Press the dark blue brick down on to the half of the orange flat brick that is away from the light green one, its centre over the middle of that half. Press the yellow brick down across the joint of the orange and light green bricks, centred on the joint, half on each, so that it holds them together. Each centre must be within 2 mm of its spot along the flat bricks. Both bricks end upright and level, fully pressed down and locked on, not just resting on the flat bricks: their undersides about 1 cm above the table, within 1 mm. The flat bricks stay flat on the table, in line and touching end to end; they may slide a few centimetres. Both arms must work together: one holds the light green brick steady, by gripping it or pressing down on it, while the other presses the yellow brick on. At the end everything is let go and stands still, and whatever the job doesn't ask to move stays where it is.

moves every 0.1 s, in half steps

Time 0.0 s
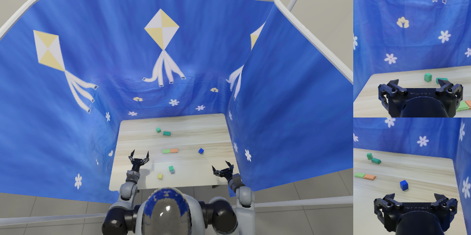C560 R570789328475559577595501530102e571747182 L432788353511527596599500488102e409763190

R472508511500488500500 L517516500495514504478
R443516522500478500500 L534532501490530507477
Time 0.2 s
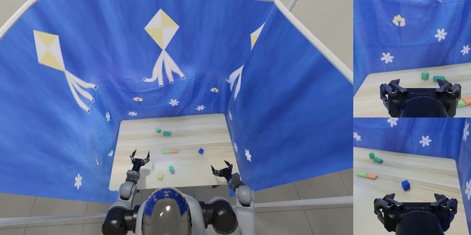C560 R567790329472559576594501535102e574748184 L435790352518530594598501481091e406763192

R414522535500466500500 L538540503488538509460
R399526542500460500500e602510571 L539542504488538509470
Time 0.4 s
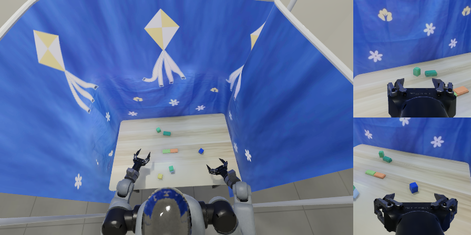C560 R558793333463559572589501546102e581750189 L440794353530534589594502467068e398762197

R394528545500458500500e610510590 L538544506487538510460
R396532542500458500500 L540544503487538510468
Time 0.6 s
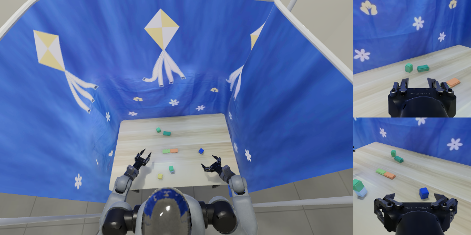C560 R547795337452559565581501558102e592751199 L444798353541539582589504454044e390762203

R394530541500458500490 L540544503487538510460
R394530538500458500490 L542548501486540509470
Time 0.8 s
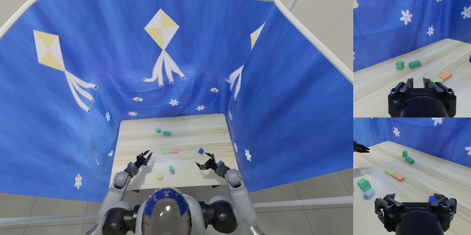C560 R536798341443559558572501570098e599754210 L449803353551544574581504442020e384762211

R391524526501458498487 L539546504486540509474
R390522517501458498492e546514619 L538546503486538509487
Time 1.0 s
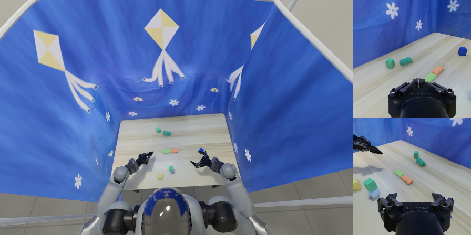C560 R528800343437559551564501577092e602756219 L452806353557548566574504433003e379762218

R386514495500458500489e534510608 L540546503487538508500
R390512480500458500493 L540548503487538510500e465492604
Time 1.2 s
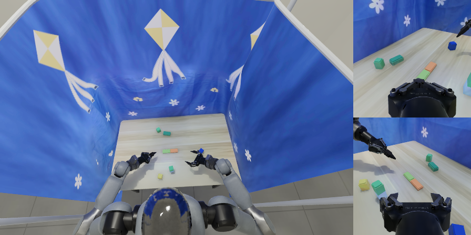C560 R513802342429559539548501588084e606758232 L458811353566554552561502421000e375762230

R393504460498458493489 L534546505491524508500e484500578
R398498449495460484493 L531542506495512504500
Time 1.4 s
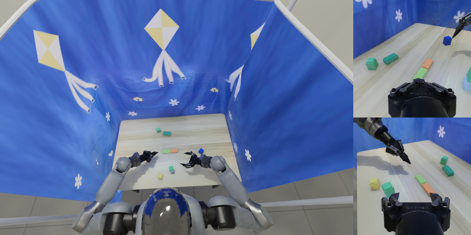C560 R503803338427562527535501593079e606760241 L461815354568557546555502417000e373762237

R402490437494466475489 L522528497497506500500
R419492432492476467493 L508510499
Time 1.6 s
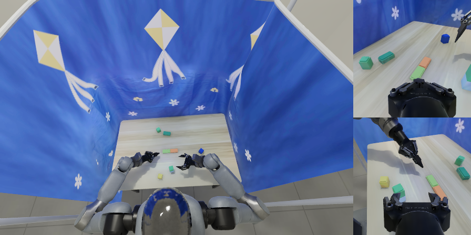C560 R492802332429568518525501597073e607758253 L463817354569557545554501416000e374763239

R436484455496484482495e596316712
R468520446493496462492e565242774
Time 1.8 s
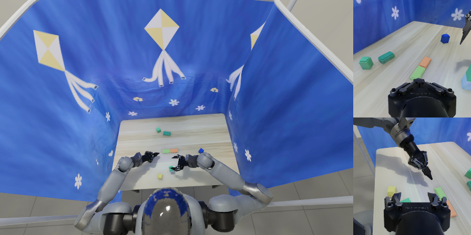C560 R483798328428568514520500598070e612749270 L463817354569557545554501416000e374763239

R464538428490502450493e478234809
R453558410488504439492e382234837
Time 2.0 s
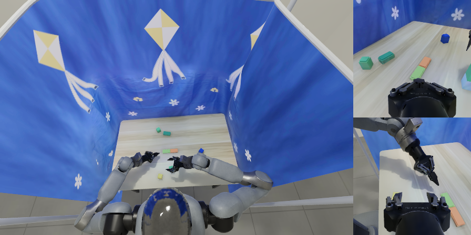C560 R474796324429570511518503598064e612738287 L463817354569557545554501416000e374763239

R463590400489506424495e308268829
R499620414494504415500e284306778
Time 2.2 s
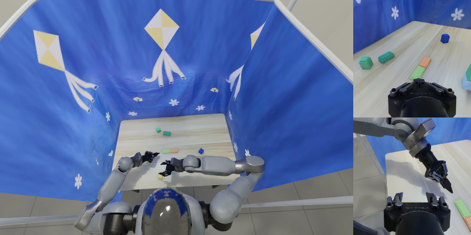C560 R463797316435575507520508598061e602728307 L463818354569557545554501416000e374763239

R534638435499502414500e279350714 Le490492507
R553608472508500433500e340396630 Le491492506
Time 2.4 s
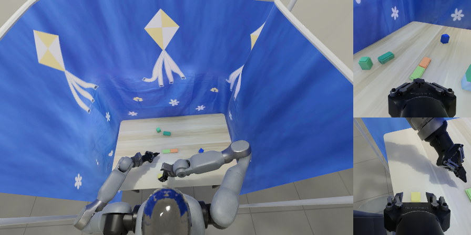C560 R466809309454589506522505597061e586717324 L463817354569557545554501416000e374762239

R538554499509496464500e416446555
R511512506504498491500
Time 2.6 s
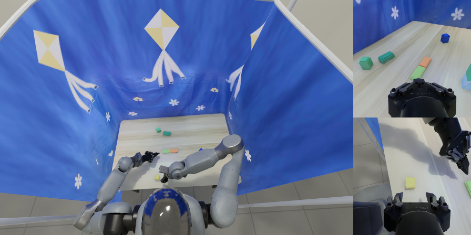C560 R468812309463592508521500598061e578712329 L463818354569557545554502416000e373762239

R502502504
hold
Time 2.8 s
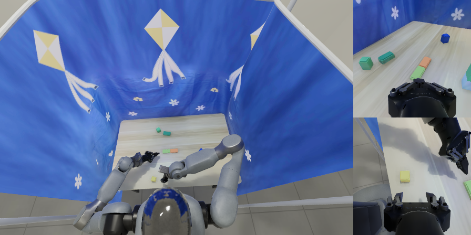C560 R469813310463592508521500598061e578712329 L463818354569557545554501416000e373762239

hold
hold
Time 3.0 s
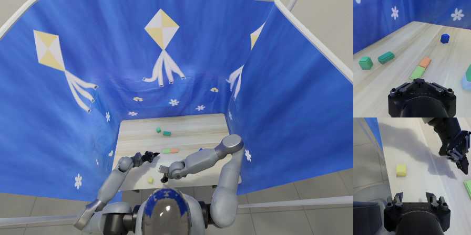C560 R469813310463593508521500598061e578712329 L463817354569557545554501416000e373762239

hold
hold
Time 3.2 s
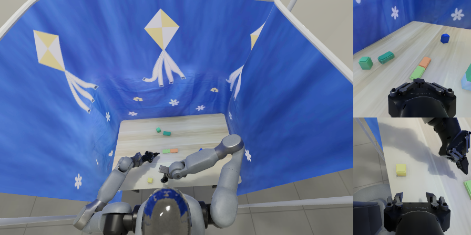C560 R469813310463593508521500598061e578712329 L463818354569557545554501416000e373762240

hold
R477502490501500506500 L521514518
R453504482502498511500 L541528536
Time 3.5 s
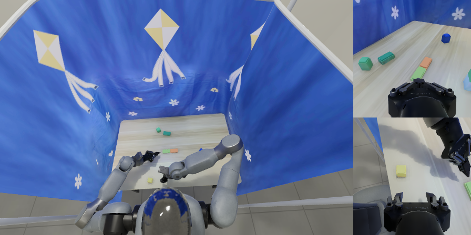C560 R467813310462592509521499598061e577713329 L464818355569557545554502416000e374763241

R425506466501498516500e441516518 L543536530
R409508464503498520500e424518521 L527538520
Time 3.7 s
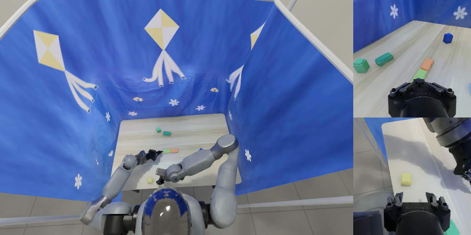C560 R458813306455589510521500598061e571716331 L470823359569557545554501416000e378767245

R422534471503498512495 L512530507
R440560483501500506495 L504518501
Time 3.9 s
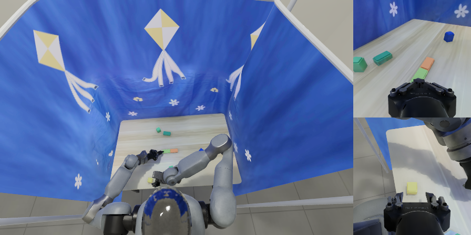C560 R450817304452587510520499598058e564719333 L471825360569557545554501416000e380768246

R462562494499500504494 L500514497
R477554500 L502514494
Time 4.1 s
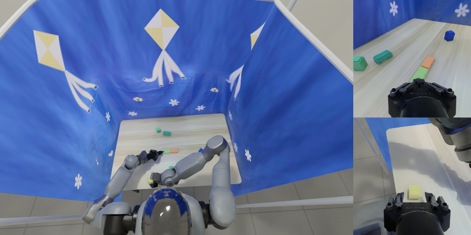C560 R447822303450586510520500598056e560723332 L470826360569557545554502416000e380768246

R490538503e477510500 L502516494
R490526500e479504502 L500516493
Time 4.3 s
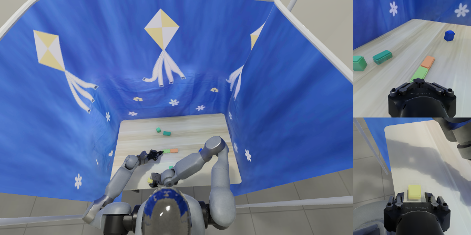C560 R446826303450586510520500598054e558725332 L471826360569556545554502416000e380768245

R494512501500500500460 L500514493
R497506500500500500460 L499514492
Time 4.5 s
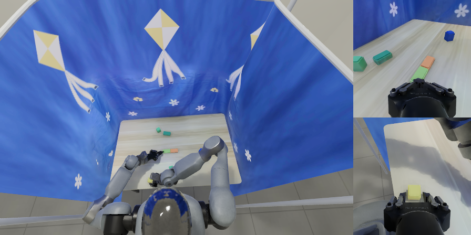C560 R445827304451586510520500598038e557725332 L471826360569556545554502416000e380768245

R500500497500500500460 L499514492
R500500497500500500470 L499514492
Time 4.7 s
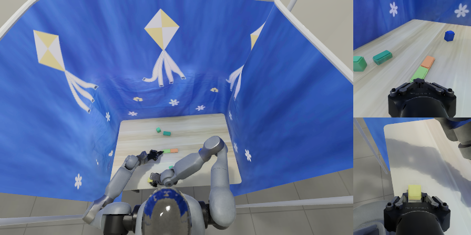C560 R445827304451586511520499598031e557725332 L471826360569556545554502416000e380768245

R500500497500500500470 L499514492
R500500497498500499470 L499514492
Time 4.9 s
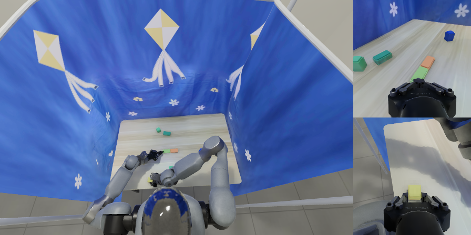C560 R445827304451586510520500598031e557725332 L471826360569556545554502416000e380768245

L499514492
L499514492
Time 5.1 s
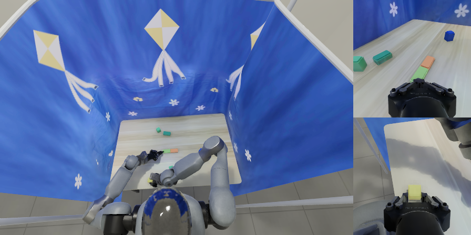C560 R445827304451587510520500598031e557725333 L471826360569556545554502416000e380768245

L499514492
L499514492
L499514492
L498514493
L498514493
L498514493
L498514493
R507466508 L498514493
R514432515500498500490 L498514493
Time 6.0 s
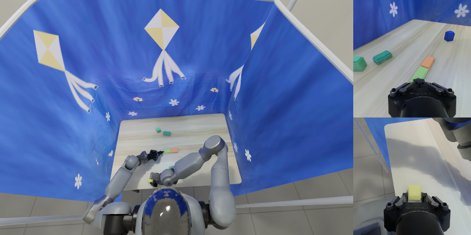C560 R447824304452587509520500598031e558722333 L471826360569556545554502416000e380768245

R530408540502492504490 L498514493
R550408557500488503490 L498514493
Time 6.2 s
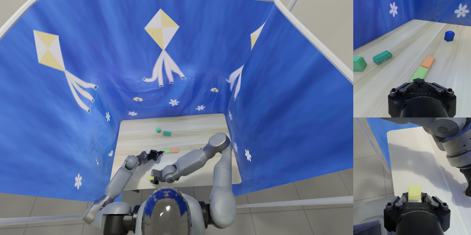C560 R450815307451587506516501599031e564714333 L471826360569556545554502416000e380768245

R574442585503490500490 L498514493
R582474597504488501490e574394481 L498514493
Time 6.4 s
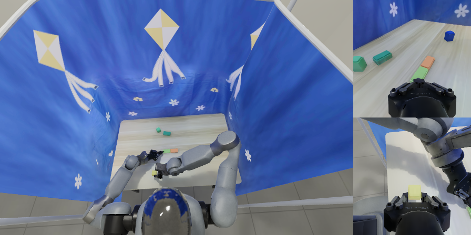C560 R454810313450586505512501599031e571706333 L471826360569556545554502416000e380768245

R594498601503490500490e564404475 L498514493
R594500611503490500490 L498514493
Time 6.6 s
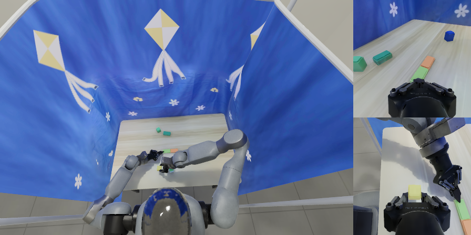C560 R466810324449586502505501600031e579695330 L471826360569556545554502416000e380768245

R584504615503490500490 L498514493
R574508625503492500490 L498514493
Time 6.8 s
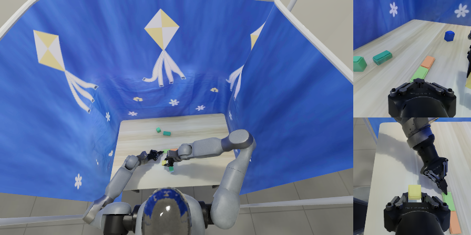C560 R473810334449586499500501600031e583691327 L471826360569556545554502416000e380768245

R557512630503490500490 L498514493
R548518636504490498490 L498514493
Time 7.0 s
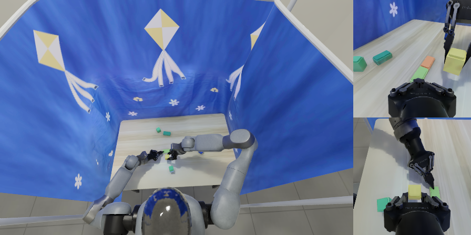C560 R479812346449586497496501600031e583689327 L471826360569556545554502416000e380768245

R534536615504494498490e487532510 L498514493
R523554590e486554512 L498514493
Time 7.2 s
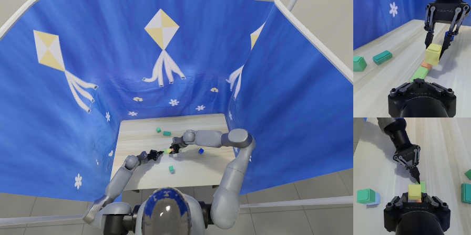C560 R481814355450587497494500600031e582691328 L471826360569556545554502416000e380768245

R511554546 L498514493
R504542525 L498514493
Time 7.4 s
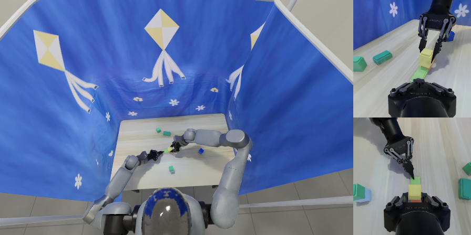C560 R483820361450587497495500600031e580696329 L471826360569556545554502416000e380768245

R498520509 L498514493
R499508502 L498514493
